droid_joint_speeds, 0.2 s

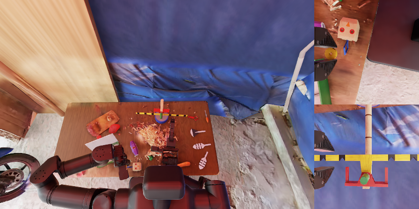R joints -1 -18 62 -116 108 69 27, 447 -87 238, 99 -12 1, -1 0 100, 32. L joints 81 97 60 -148 -21 -8 -81, 190 237 118, -3 1 -100, -23 97 2, 24. Camera 64 8 1268, 45 1 -90, -1 -100 -1

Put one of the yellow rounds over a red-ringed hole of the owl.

[0.00, 0.00, 0.00, 0.00, 0.00, 0.00, 0.00, 0.70, 0.03, 0.38, -0.05, 0.00, -0.18, -0.29, 0.08, 1.00]
